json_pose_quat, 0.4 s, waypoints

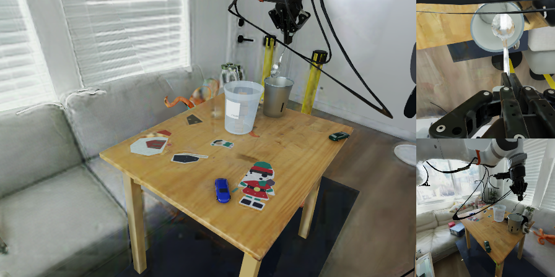R 606 -256 253, -4 -28 -96, 97 -25 4, 7. Camera 323 605 420, 48 -71 -52, -83 -56 0
{"arm": {"position": [0.606, -0.256, 0.253], "rotation": [0.099, 0.786, 0.602, -0.100], "gripper": 0.007}}

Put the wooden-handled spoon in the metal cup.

{"arm": {"position": [0.604, -0.263, 0.177], "rotation": [0.095, 0.785, 0.600, -0.122], "gripper": 0.000}}
